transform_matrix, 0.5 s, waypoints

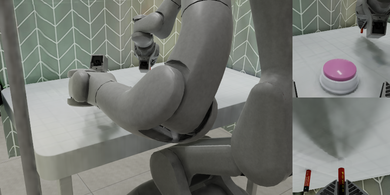R 654 -116 56, 63 -52 -58, 63 77 0, 8. L 423 191 63, 72 -59 -36, -62 -78 4, 119. Camera -476 648 427, 78 -52 -36, -55 -83 1
right matrix: -0.445 0.634 0.632 0.654 0.364 0.773 -0.520 -0.116 -0.818 -0.002 -0.575 0.056; gripper: 0.008
left matrix: 0.308 -0.620 0.722 0.423 -0.193 -0.783 -0.591 0.191 0.932 0.043 -0.361 0.063; gripper: 0.119

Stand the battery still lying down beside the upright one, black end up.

right matrix: -0.442 0.644 0.625 0.653 0.374 0.765 -0.524 -0.117 -0.815 0.002 -0.579 0.047; gripper: 0.000
left matrix: 0.254 -0.668 0.699 0.439 -0.228 -0.744 -0.628 0.186 0.940 0.000 -0.341 0.054
